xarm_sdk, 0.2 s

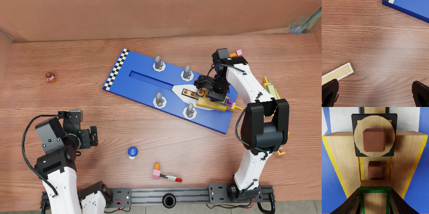R 388 -211 73, 0 -1 -100, 92 -40 0, 31. L 233 309 167, 57 1 -82, 1 -100 -1, 89. Camera 32 32 909, 36 -1 -93, -4 -100 0
right.set_servo_cartesian([388.4, -211.1, 73.2, -180.0, 0.4, 66.5])
right.set_gripper_position(279)
left.set_servo_cartesian([233.4, 309.2, 166.8, -179.5, -34.7, 0.6])
left.set_gripper_position(806)

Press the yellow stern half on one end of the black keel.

right.set_servo_cartesian([387.5, -212.0, 73.2, -179.5, 0.6, 66.5])
right.set_gripper_position(525)
left.set_servo_cartesian([255.8, 291.0, 165.7, -180.0, -35.5, -1.1])
left.set_gripper_position(446)
